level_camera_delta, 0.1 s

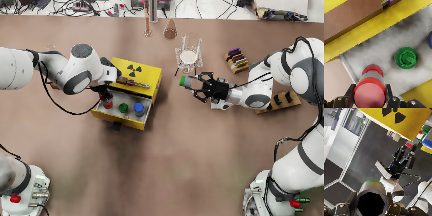R 140 953 589, -97 -17 17, -23 49 -84, 47. L -239 1050 567, 5 100 4, 71 -1 -70, 47. Camera 1184, 2 90 44, 100 -2 0

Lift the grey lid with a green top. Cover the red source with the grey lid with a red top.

R500500500500500500460 L501515504502500499459
